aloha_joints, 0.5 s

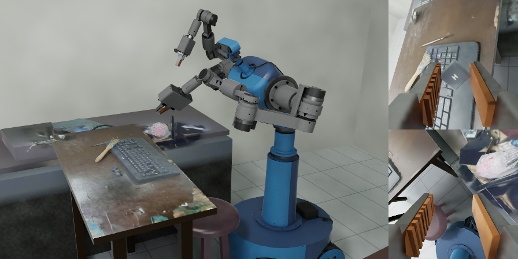R joints 115 8 -115 -64 -123 -101, 402 -485 310, 46 1 -89, -54 -79 -29, 30. L joints -60 104 -68 -68 56 -8, 622 -114 176, 57 -51 -64, -82 -25 -52, 21. Base. Camera 1152 1748 784, -33 -88 -34, -94 35 0
[-1.055, 1.813, -1.185, -1.186, 0.974, -0.140, 0.31, 2.004, 0.144, -2.007, -1.109, -2.154, -1.759, 0.43, 0.000, 0.000, 0.000]

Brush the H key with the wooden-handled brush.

[-1.055, 1.813, -1.185, -1.186, 0.974, -0.140, 0.26, 2.003, 0.144, -2.007, -1.110, -2.153, -1.759, 0.41, 0.002, -0.002, -0.051]
